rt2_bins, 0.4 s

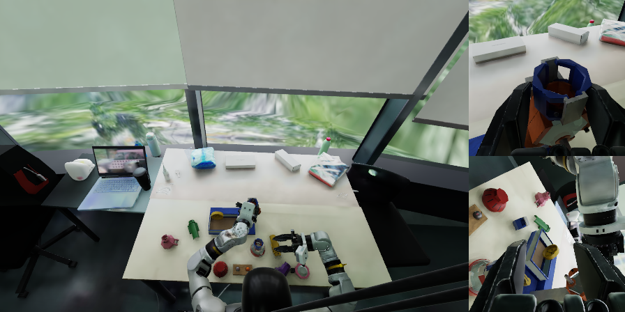R 260 -79 203, 0 97 -26, 50 22 84, 38. L 422 11 212, 92 -30 -23, -31 -95 -1, 40. Camera -73 66 1016, 70 4 -71, 6 -100 0

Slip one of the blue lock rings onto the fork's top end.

0 128 128 128 128 128 128 136 128 128 124 128 128 128 255
